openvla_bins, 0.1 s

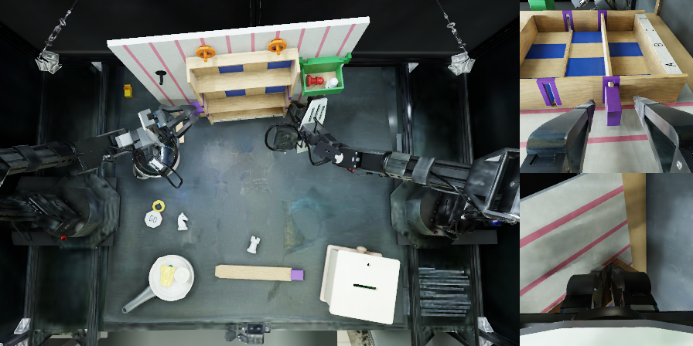R 77 -171 772, -51 -65 56, -16 72 68, 0. L -155 -142 722, 93 -35 10, -5 17 98, 36. Camera 855, 1 -11 -99

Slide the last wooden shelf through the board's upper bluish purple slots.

134 135 122 128 128 128 0 119 133 124 130 129 132 157
